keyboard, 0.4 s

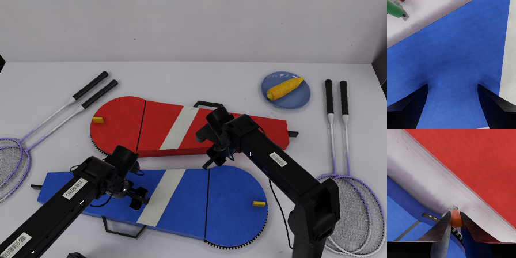R 84 811 392, -13 97 18, 72 -3 69, 13. L -195 815 264, 6 99 13, 90 0 -43, 69. Camera 880, 0 85 52, 100 0 0

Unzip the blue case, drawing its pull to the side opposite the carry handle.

R> a9 s2 x13
